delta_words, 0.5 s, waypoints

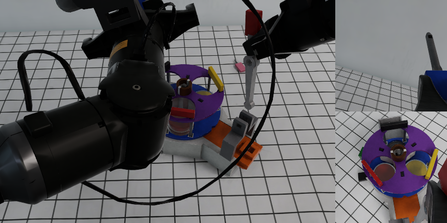R 123 290 366, -51 72 47, 74 9 66, 12. L -42 226 377, -4 10 99, 95 -29 7, 24. Camera 581, -2 77 63, 100 2 0

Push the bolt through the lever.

R left 25 down 11 away 7 tipaway 1 ccw 7 tipright 6 close 12 L left 31 down 43 away 33 ccw 4 tipleft 1 close 24
